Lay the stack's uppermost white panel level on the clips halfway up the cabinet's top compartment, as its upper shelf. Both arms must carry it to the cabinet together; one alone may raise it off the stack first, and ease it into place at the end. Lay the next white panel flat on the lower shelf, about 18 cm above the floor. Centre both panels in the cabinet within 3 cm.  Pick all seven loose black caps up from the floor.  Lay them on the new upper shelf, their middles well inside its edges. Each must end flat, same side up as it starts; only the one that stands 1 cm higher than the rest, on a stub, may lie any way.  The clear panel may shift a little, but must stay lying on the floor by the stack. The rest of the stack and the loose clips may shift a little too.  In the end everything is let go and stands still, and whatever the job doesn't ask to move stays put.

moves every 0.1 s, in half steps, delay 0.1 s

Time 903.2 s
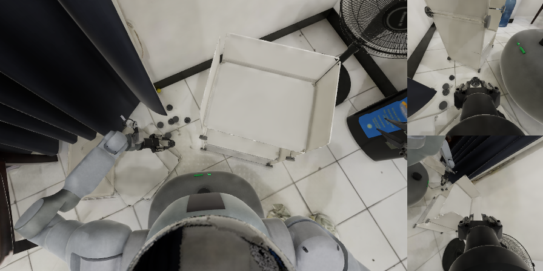C577 R606618285446545571506418557029e626643166 L460765302565574515525497403036e377671216

L585380468500502500490
L585380470e494492490
L585378470e500500492
L585380468502500494490
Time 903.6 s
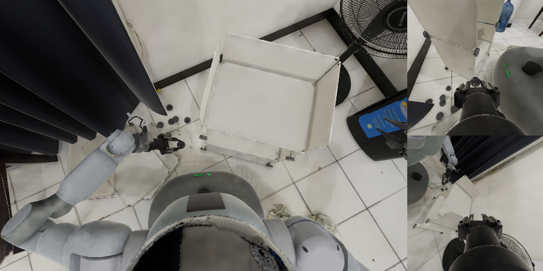C577 R606618285446545571506418557029e626643166 L475741295564575514526496403036e374666214

L587382466502500492490
L587386466504500490490
L589384468505500488490
L586392464505500486490
